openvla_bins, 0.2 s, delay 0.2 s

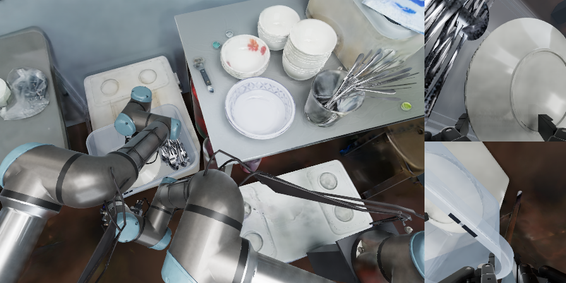R -394 210 1029, -49 -11 86, -35 93 -8, 26. L -329 28 1219, -23 66 72, -53 53 -66, 88. Camera 756, 0 -39 -92

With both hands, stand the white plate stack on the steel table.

128 128 128 128 128 128 1 129 130 127 127 124 122 255
